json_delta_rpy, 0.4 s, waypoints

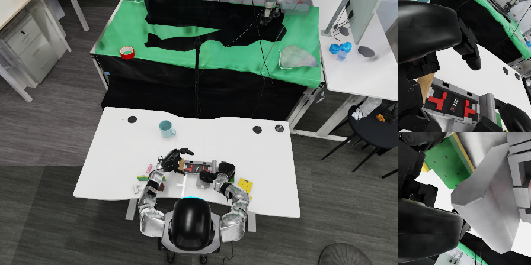R 334 -148 12, -2 -10 -99, 100 -3 -2, 76, tips -14 40 132, -14 128 131, -48 45 63. L 340 44 137, -17 -82 -55, -89 36 -27, 90, tips 0 -32 132, -3 -138 131, -40 -46 63. Camera -133 -16 1255, 51 1 -86, 5 -100 2

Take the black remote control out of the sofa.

{"right": {"position": {"x": -0.1, "y": -1.4, "z": 0.1}, "rotation": {"roll": 0.0, "pitch": 0.1, "yaw": -0.2}, "grip": 0.93, "thumb": {"thumb_x": -1.1, "thumb_y": -6.6, "thumb_z": -1.0}, "index": {"index_x": -1.2, "index_y": 5.3, "index_z": -0.7}}, "left": {"position": {"x": -0.1, "y": 0.0, "z": 0.0}, "rotation": {"roll": 0.0, "pitch": 0.1, "yaw": 0.0}, "grip": 0.95, "thumb": {"thumb_x": 0.1, "thumb_y": -0.5, "thumb_z": 0.1}, "index": {"index_x": 0.2, "index_y": 0.8, "index_z": 0.2}}}
